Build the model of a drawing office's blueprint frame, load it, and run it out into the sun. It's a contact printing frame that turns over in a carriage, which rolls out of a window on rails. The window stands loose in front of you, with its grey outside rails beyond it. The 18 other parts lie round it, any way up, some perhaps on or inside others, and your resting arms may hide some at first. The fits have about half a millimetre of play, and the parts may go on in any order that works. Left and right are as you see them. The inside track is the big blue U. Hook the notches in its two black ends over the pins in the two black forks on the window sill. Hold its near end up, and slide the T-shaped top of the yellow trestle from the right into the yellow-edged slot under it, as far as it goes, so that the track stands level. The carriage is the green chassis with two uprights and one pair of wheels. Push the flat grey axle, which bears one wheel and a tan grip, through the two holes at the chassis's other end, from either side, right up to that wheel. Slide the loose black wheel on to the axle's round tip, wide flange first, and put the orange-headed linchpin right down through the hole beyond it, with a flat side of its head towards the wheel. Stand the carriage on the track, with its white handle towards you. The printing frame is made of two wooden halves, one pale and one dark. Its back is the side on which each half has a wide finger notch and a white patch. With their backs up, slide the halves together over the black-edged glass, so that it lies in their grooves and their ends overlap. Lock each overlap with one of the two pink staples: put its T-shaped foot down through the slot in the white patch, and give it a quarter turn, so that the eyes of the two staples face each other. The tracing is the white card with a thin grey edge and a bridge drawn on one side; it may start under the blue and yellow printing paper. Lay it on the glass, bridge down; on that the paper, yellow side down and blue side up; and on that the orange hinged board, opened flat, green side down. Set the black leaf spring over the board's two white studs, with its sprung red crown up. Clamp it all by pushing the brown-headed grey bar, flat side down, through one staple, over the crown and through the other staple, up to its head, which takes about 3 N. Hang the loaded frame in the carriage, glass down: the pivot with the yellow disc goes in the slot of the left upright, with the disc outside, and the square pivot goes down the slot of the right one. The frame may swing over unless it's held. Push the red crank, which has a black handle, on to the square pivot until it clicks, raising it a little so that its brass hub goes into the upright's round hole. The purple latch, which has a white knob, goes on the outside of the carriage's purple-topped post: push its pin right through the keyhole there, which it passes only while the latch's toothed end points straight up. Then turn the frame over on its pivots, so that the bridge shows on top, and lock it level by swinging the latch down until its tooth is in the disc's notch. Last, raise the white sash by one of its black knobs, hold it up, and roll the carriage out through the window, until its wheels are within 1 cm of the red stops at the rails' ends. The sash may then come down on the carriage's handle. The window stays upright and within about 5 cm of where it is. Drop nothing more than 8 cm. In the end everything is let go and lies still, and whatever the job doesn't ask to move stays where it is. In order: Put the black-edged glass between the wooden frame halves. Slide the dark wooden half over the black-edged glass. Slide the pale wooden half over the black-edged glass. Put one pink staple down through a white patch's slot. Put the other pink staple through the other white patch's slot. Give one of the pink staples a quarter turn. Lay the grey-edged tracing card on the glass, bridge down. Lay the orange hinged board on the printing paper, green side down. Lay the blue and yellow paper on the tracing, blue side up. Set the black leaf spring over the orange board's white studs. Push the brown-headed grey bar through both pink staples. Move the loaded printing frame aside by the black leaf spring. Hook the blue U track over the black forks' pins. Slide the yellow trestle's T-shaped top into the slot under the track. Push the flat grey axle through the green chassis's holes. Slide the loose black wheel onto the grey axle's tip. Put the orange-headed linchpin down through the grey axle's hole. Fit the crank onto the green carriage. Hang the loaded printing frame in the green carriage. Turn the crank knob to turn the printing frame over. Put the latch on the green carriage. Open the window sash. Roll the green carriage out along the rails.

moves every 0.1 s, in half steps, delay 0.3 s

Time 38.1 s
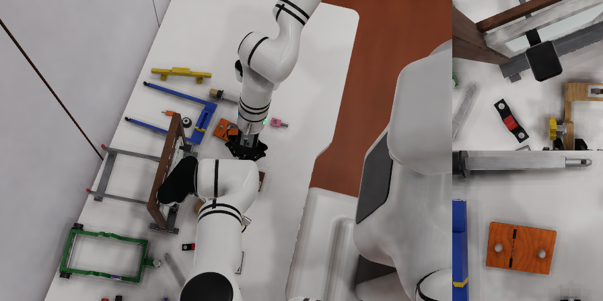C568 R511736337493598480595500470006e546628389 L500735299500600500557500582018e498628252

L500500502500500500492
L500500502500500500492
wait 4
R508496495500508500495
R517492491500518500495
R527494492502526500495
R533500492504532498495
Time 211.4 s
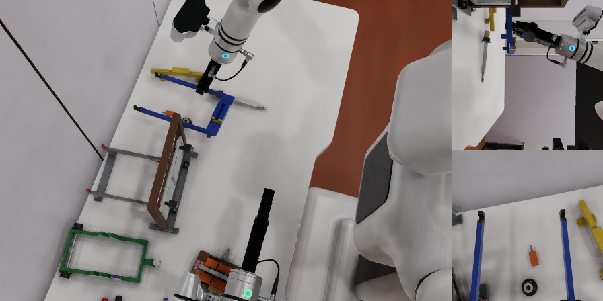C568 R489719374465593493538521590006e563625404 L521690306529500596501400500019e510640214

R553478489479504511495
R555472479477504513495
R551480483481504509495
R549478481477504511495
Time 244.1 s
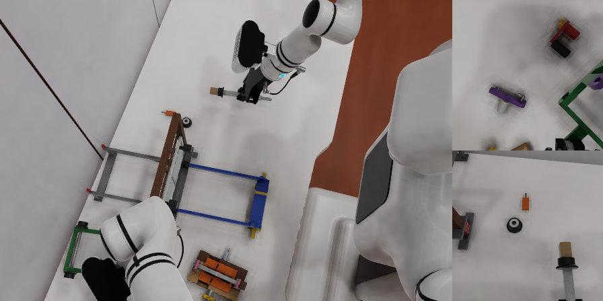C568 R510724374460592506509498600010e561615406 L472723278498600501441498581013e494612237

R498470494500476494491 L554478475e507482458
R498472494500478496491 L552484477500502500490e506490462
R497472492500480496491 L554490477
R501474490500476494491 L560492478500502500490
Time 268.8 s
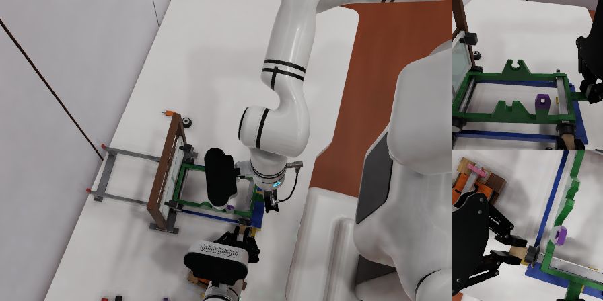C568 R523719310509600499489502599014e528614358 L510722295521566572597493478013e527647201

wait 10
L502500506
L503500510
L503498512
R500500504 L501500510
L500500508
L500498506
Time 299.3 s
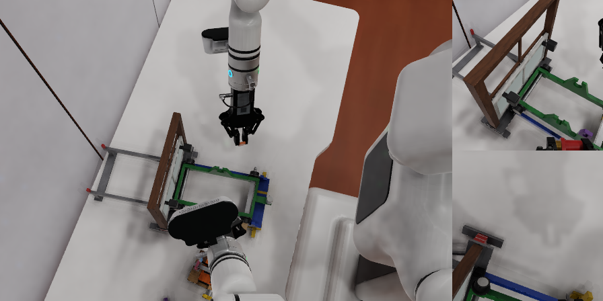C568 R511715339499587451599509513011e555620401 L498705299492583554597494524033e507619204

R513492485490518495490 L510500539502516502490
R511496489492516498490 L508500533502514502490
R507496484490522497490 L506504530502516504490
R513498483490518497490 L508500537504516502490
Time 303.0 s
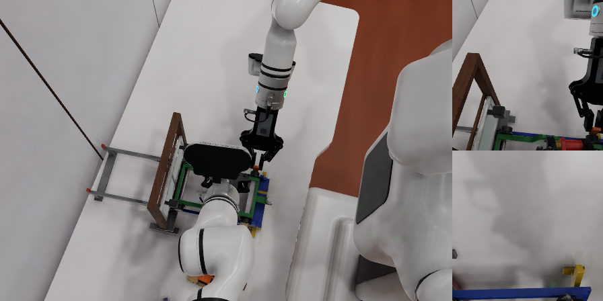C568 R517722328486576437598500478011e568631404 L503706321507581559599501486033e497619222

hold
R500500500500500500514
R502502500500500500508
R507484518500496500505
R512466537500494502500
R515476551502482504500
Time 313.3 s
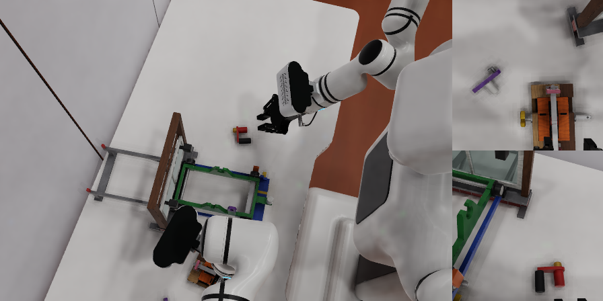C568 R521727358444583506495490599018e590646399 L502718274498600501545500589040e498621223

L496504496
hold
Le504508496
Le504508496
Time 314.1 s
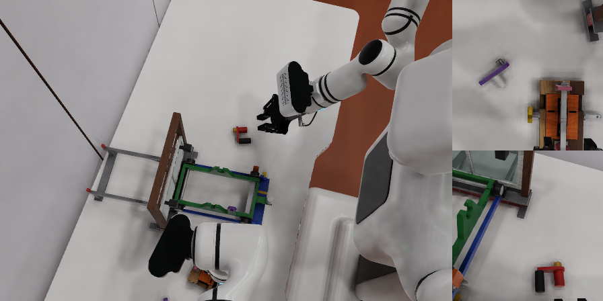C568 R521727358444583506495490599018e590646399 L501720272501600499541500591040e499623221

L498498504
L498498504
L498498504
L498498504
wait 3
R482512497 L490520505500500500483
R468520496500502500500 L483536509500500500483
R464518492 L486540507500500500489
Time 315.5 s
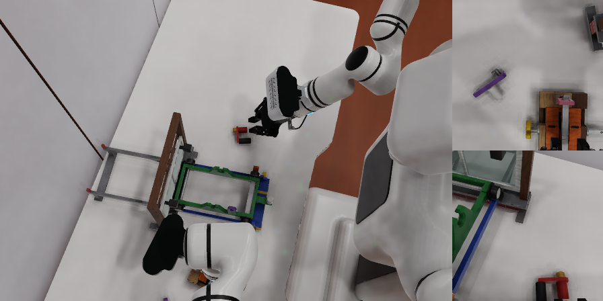C568 R515731357445583507496490599018e586648397 L498725274500600500541500591023e499626223

R490508497 L500516500
R492508498 L502516500
R492510500 L502516498
R490510499 L502516498
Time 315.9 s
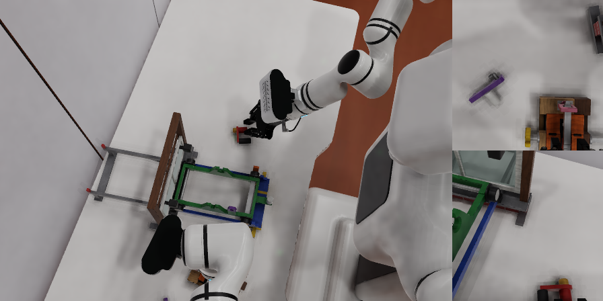C568 R513733357445583507497489599018e584649395 L497729274500600501541500591023e500628224

R490510499 L502518496
R494506498 L502514496
R498502498 L502508498
hold
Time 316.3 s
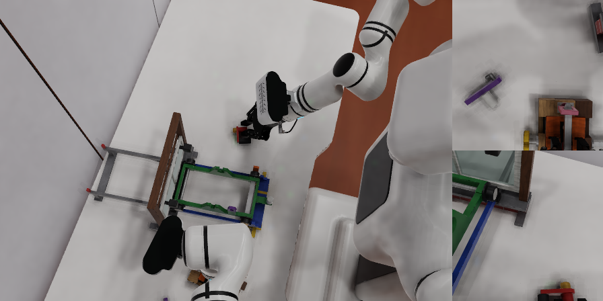C568 R511735358445583508497489599018e583650395 L497732274500600501541500591023e500630225

hold
hold
hold
hold
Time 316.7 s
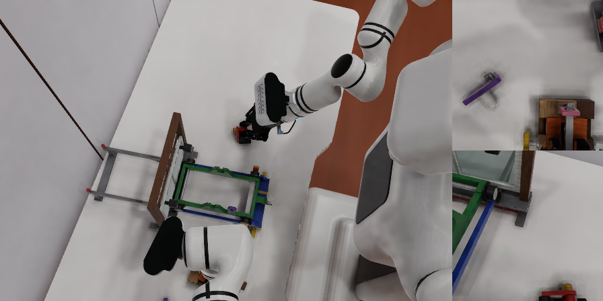C568 R511736357445583507497490599018e583650395 L497732274500600500541500591023e500630225

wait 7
R500500500500500500482 L500502498500500500477
R500500500500500500482 L500502498500500500477
R500500500500500500487 L502502498500500500488
R500500500500500500487 L502500498500500500488
R500500500500500500487 L502500498500500500488
hold
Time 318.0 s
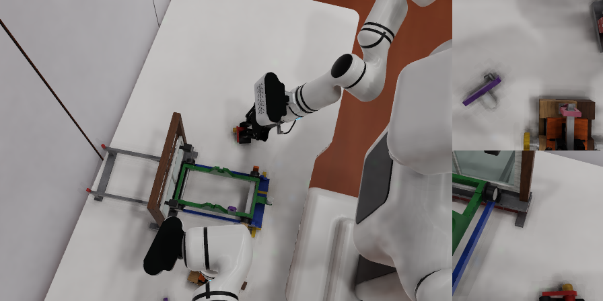C568 R511736357445583507497490599013e582649395 L497732274500600501541499591013e500630225

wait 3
R500476498498496498490 L502484498
R498450498496490496490 L500468498
R494450502495480490490 L496452508
R498464506493472484490 L493446514500498502490
R494468504491470483490 L495438520500496500490
R490468501489472483490 L495432524
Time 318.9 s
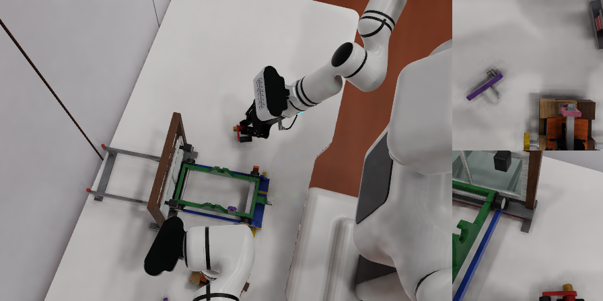C568 R511729356448586500488493599013e579642400 L498727274500600500541500591013e499627224

R490480503493484492490 L495452520
R488482501492482494490 L495454524500498502490
R497484490491472487490e446410501 L496444530500494502490
R486480499492484494490 L496454530
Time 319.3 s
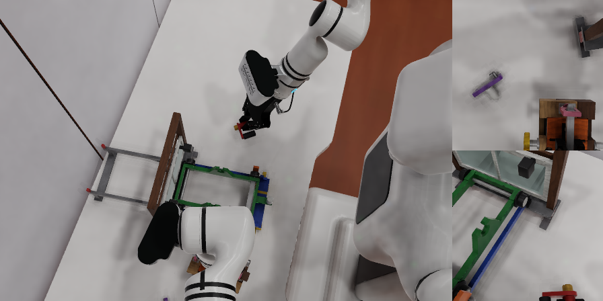C568 R510724356458590486470501595013e569624407 L497716278501600500539499592013e497621227

R480478493492482498490 L498458530500498500490
R499488484489474491490 L498450540500496500490
R481480491490486497490 L496464536
R472480496494498502490 L501486514
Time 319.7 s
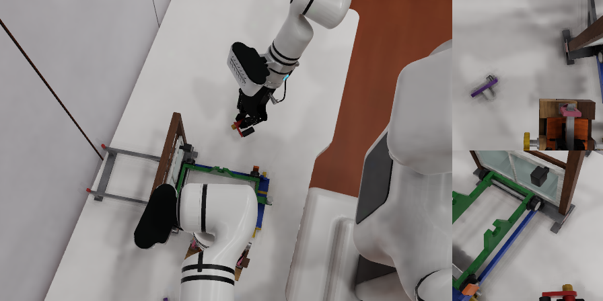C568 R511723355469592474453509588013e561611407 L497707282501600499535501593013e495617231

R486492495496490500490 L500478528500496500490
R497496492494488498490 L498480530
R495492482488484495490 L499472544502498500490e498498538
R503498486492486496490 L500480528
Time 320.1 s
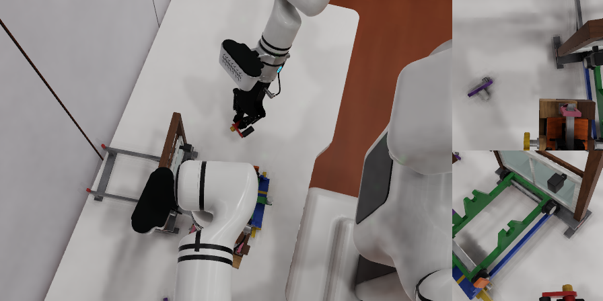C568 R508720354473591467443512581013e556604405 L497702288500600500533500594013e494614236

R505500482490486495490 L503480552502496500490
R500498474490470499490 L500482560500492500490
R497498478492482500490 L503484552
R503502476494480502490 L503498550500496500490
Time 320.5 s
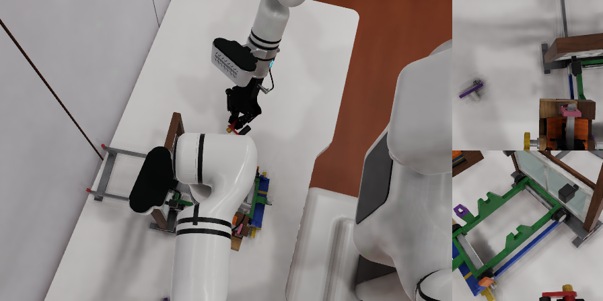C568 R506718352478589460433516572013e559610406 L496698295500600500530500595013e494613243

R496498474494470508490 L500508562500492500490
R497498478494482504490 L505506552
R501500478496482504490 L505516542500498500490
R495500478496476508490 L500524538500494500490
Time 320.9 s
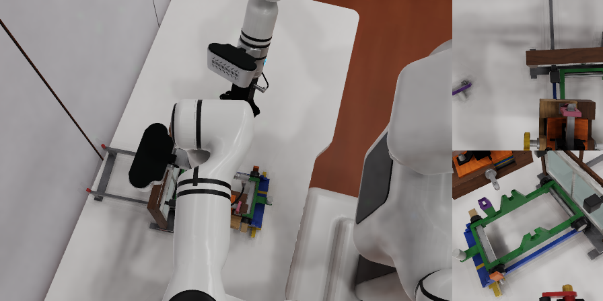C568 R504718349483587453420516558013e559615405 L496697306500600500525500597013e495613252

R494500476496480508490 L503522540502496500490
R498500476498480508490 L502522526
R495500478499478510490 L501522516
R495500480499480510490 L501520510500498500490
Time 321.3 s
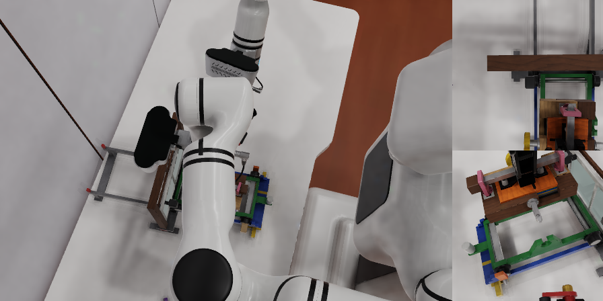C568 R503718345486585449412512546013e558619403 L496701314500600501522499598013e498615260

R497500484500486506490 L500512506
R499500488500490504490 L500510504
R497500486500488506490 L500512502
R497500484500486506490 L500514502
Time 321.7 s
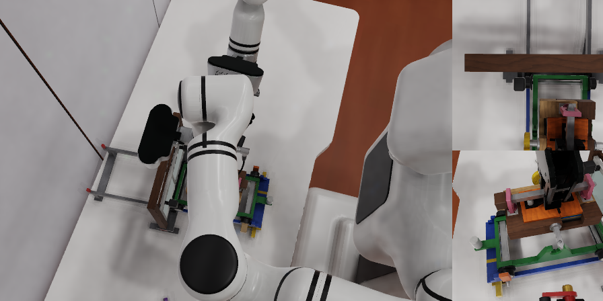C568 R502718343487584448406506534013e557622402 L496705316500600501521499598013e499617263

R497500484502486506490 L500514502
R497500486502486506490 L500514502
R499500488500490504490e500514496 L500508502
R500498492e504512498
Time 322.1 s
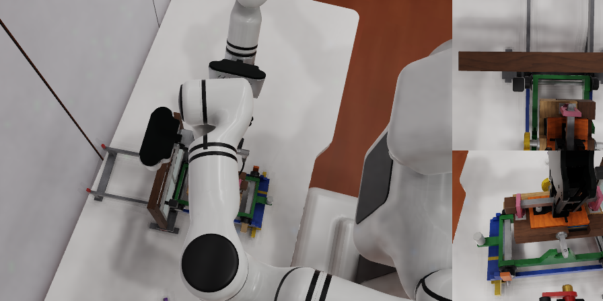C568 R501718341488584448403502525013e556623401 L496708316500600501521499598013e499619263

R504502494
R504500494
R502500494
R502498494
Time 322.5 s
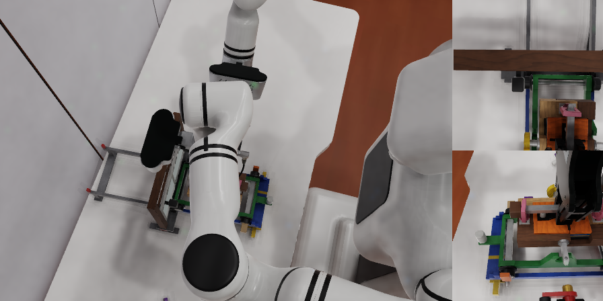C568 R501718340488584448402500521013e555624400 L496709316500600501521500598013e499619263

R500498496
R500500496
hold
R502498494
R502498494
R500498494
R500500496
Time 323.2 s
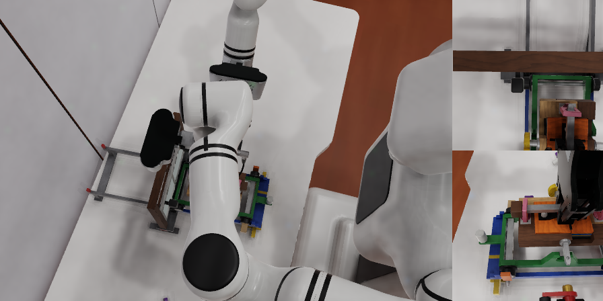C568 R501718340488584448402500521013e555624400 L496709316500600501521499598013e499619263

hold
R502498496
R502498496
R500498496 L500506500
R500498496 L500512500
R500498496 L500514498
R500498494 L500514496
R500498494 L500512498
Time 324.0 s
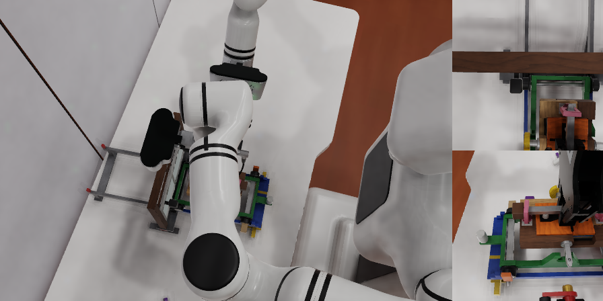C568 R501718340488584448402500521013e555624400 L496709317500600501521499598013e500620264

R500498496 L500514496
R500498496 L500514496
R500498494 L500510496
R502498494 L502504498
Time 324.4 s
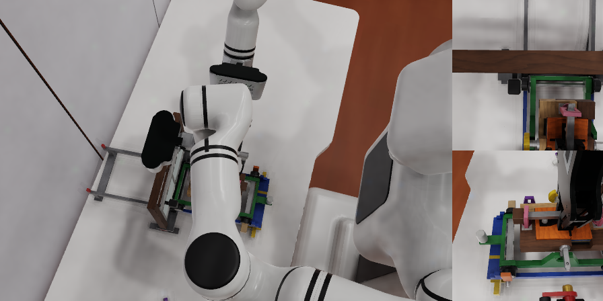C568 R501718340488584448402500521013e555624400 L496712317500600501521499598013e500621264

R502498494
hold
hold
hold
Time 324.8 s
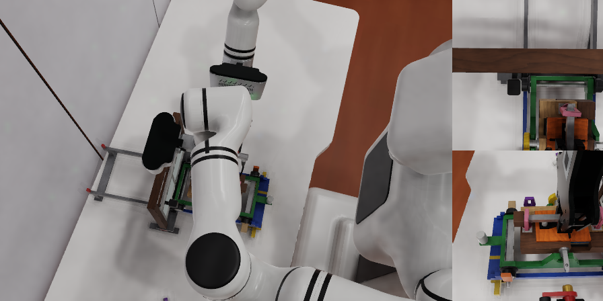C568 R501718340489584447402500521013e555624400 L496713317500600501521499598013e500622264

hold
L500508498
L500512498
L500514500
L498512500
L498508500
hold
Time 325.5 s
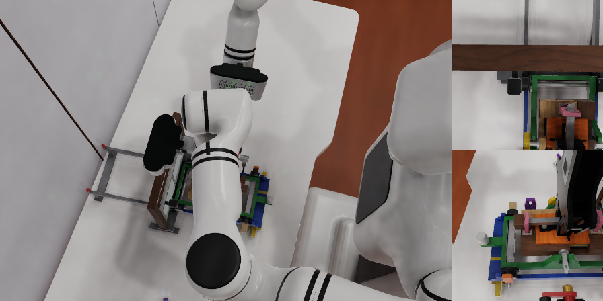C568 R501718340489584447402500521013e555624400 L496715316500600501521499598013e500622264

hold
hold
hold
hold
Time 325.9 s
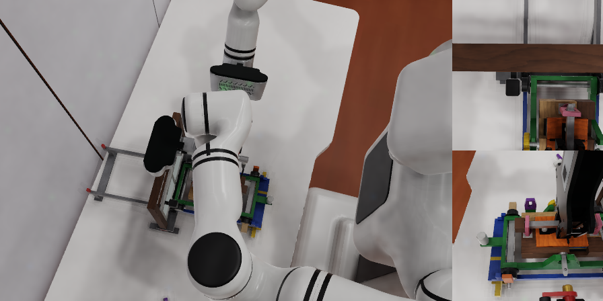C568 R501718340489584447402500521013e555624400 L496716316500600501521499598013e501623264

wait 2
R498502494
R497502488500498500490
R497502484
R497502488
R497502490
R499500490
R499502490
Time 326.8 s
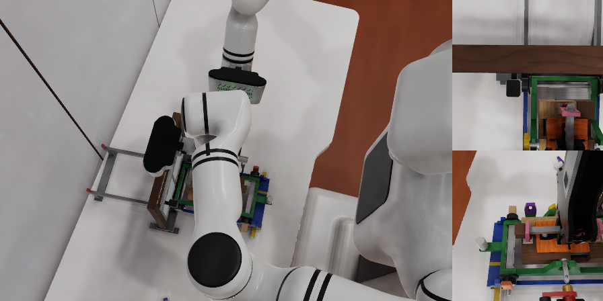C568 R501718337489584447402500521014e554624399 L496716316500600501521499598013e501623264

R500502494
hold
hold
hold
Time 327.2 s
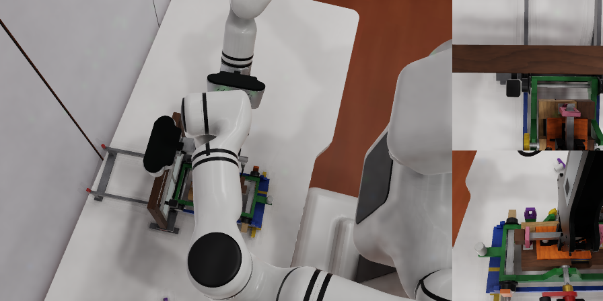C568 R500718335489584447402500521014e553624398 L496716316500600501521499598013e501623264

R498500494 L502498500
R497498488
R497496484
R497498488 L500498500
R497500488
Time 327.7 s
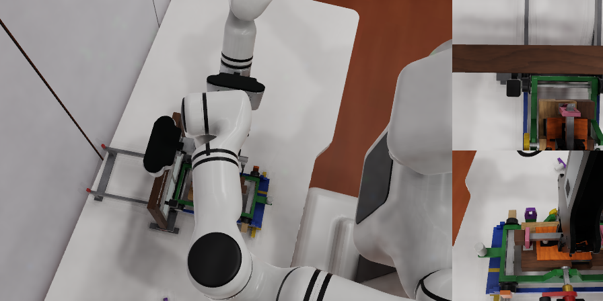C568 R500718334489584447402500521014e553624398 L496716316500600501521499598013e501623264

R497500488
R499500492
R500500496
hold
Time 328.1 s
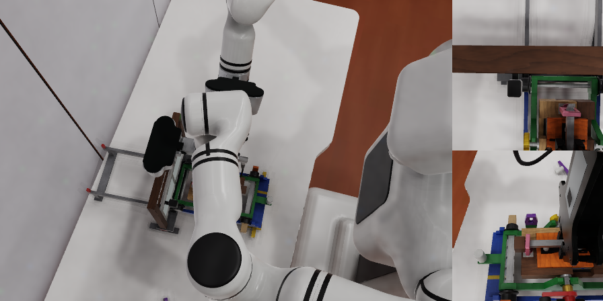C568 R499718332489584447402500521014e552624397 L496715316499600501521499598013e501623264

hold
R500498498 L502500502
R500498496498500500490 L504500504
L503500508
R498498496 L501498510
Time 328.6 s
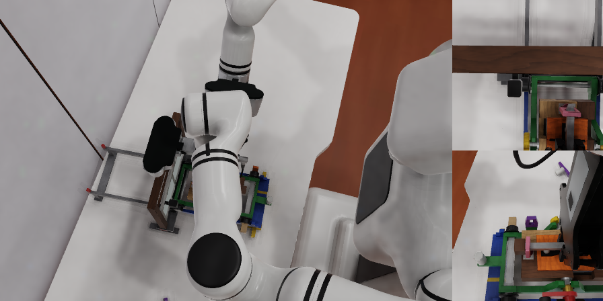C568 R499718331489584447402500520014e551624397 L496715316499600501521499598013e501623264

R499498492 L501498508
R497498490 L502500506
R497500492 L502500506
R497498490 L501498508
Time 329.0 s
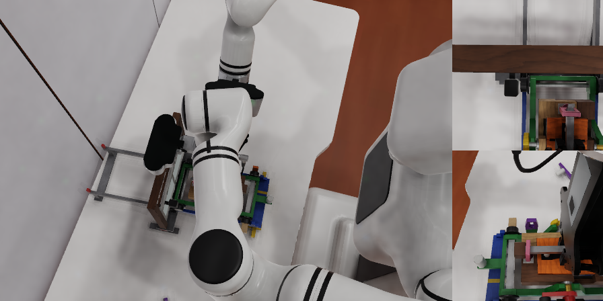C568 R499718331489584447402500520014e551624397 L496715317500600500521500598013e501623265

R499498492 L503498508
R499498492 L503500508
R500498492 L503500508
R500498492 L503500508
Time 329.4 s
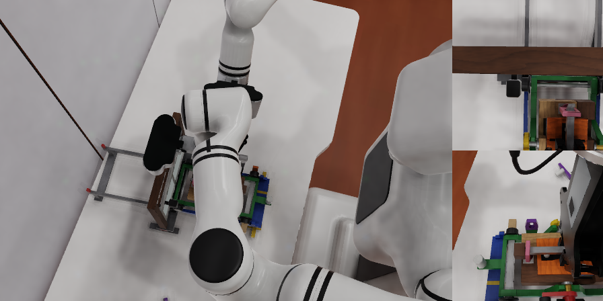C568 R499718331489584447402500521014e551624396 L496715316499600500521501598013e501623265

R500498496 L504500506
R500498498 L502498504
R500498500 L502500500
R502498502 L500500496
hold
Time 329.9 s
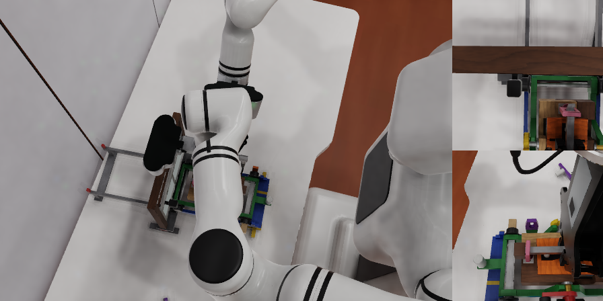C568 R499718330489584447402500520014e551625396 L496715316499600500521500598013e501623265

hold
hold
hold
hold
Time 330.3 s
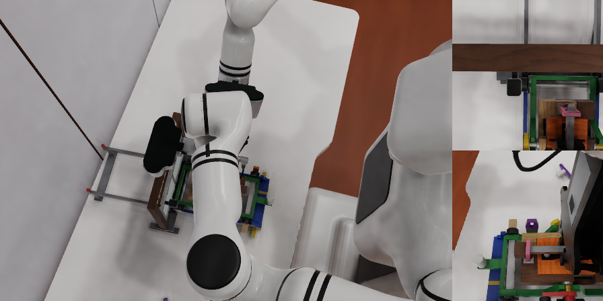C568 R499718330489584447402500520014e551625396 L496715316500600501521499598013e500623264

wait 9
R500500498 L502500504
R502500496 L501500508
R500500494 L503500510
R500500494 L503498512
R500500492 L503498512
R500500492 L503498512
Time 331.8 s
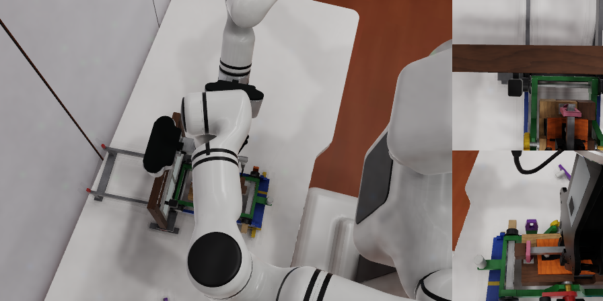C568 R499718330489584447402500521014e551624397 L496715316499600500521500598013e501623264

R501500490 L505498514
R501500490 L505498514
R501498490 L505498514
R501498490 L505498514
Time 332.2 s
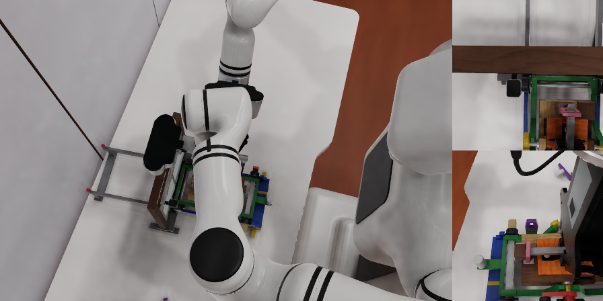C568 R499718331489584447402500521014e551624396 L496715316499600499521501598013e501623265

R501498490 L505498514
R501498490 L505498514
R501498490 L505498514
R501498490 L505498512
R501498490 L503498512
R501498490 L503498512
R501498490 L505498512
R501498490 L505498512
R501498490 L505498512
R501498490 L505498512
R501498490 L505498512
R501498490 L505498512
R501498490 L503498512
R500498492 L503498508
R500498496 L502498504
R502498498 L502498502
L500498498
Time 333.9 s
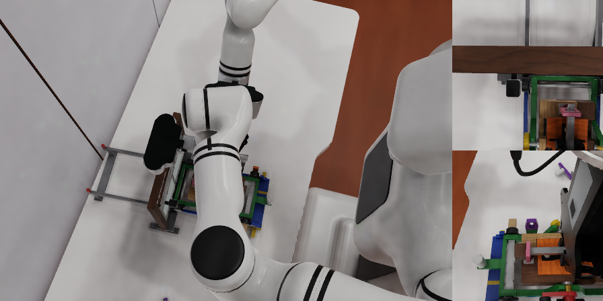C568 R499718331489584447402500521014e551624396 L496716316499600499521501598013e501623265

R500500500
R500500502 L498500498
hold
hold
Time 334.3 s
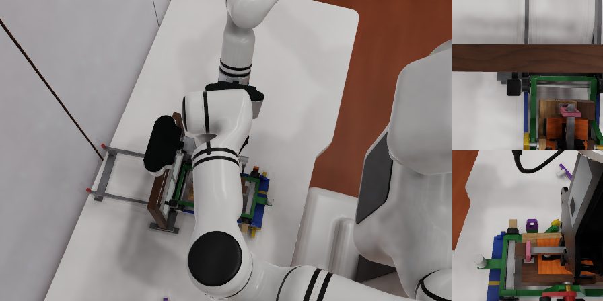C568 R499718330489584447402500520014e551624396 L496715316499600500521500598013e501623264

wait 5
R500500500500500500514
R500500498500500500506
R500500500
hold
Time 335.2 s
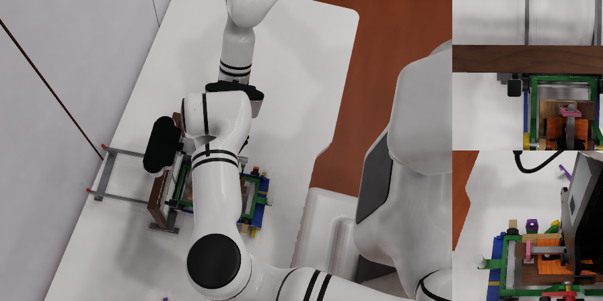C568 R499718330489584446402500520015e551625397 L496715316500600501521499598013e500623264

R503484512
R505466522
R514470527506502500500
R527484520512502499500
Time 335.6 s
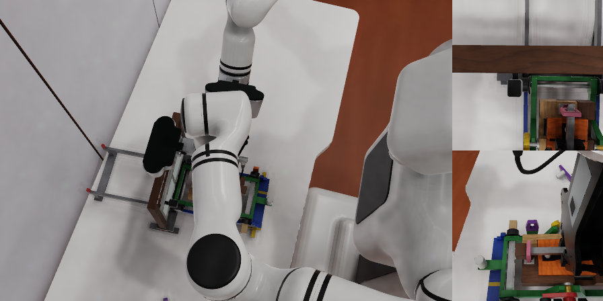C568 R500716330489583446402501520020e552623398 L496715316500600501521499598013e500623264

R531502510516500499500
R524510503516500501500
R514508503510498503500
R500512500e500508498
